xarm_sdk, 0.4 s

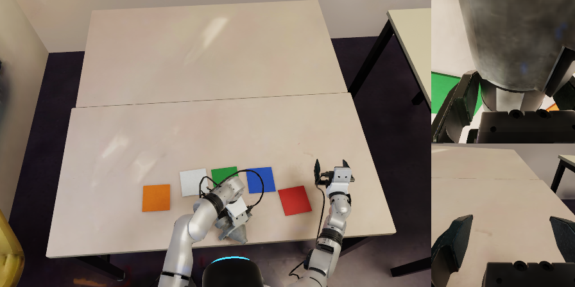R 429 -362 101, 99 -9 -11, -8 -100 3, 82. L 320 14 38, 9 23 -97, -53 83 15, 68. Camera -18 41 1085, 48 -2 -88, -5 -100 0
right.set_servo_cartesian([429.1, -361.5, 101.3, 164.6, -83.7, 10.5])
right.set_gripper_position(850)
left.set_servo_cartesian([320.0, 14.3, 38.1, 171.3, 11.3, -149.0])
left.set_gripper_position(709)

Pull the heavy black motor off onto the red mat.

right.set_servo_cartesian([429.1, -361.6, 101.5, 164.7, -83.7, 10.3])
left.set_servo_cartesian([320.5, -17.8, 41.0, 171.3, 11.2, -169.3])
left.set_gripper_position(524)
